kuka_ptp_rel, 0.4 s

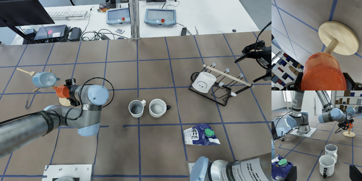R joints 51 -68 76 -31 -61 -170, 451 -395 333, -33 88 -33, 94 35 1, 87. L joints -100 -109 -131 -12 147 70, 484 386 142, 31 80 -51, -82 -6 -57, 69. Camera 224 -15 697, 41 4 -91, -2 -100 -5

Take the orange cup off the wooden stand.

R: GRIP(87.5)
L: PTP_REL {A1 -4.27, A2 3.86, A3 1.88, A4 -12.51, A5 0.87, A6 -7.90}
L: GRIP(28.3)
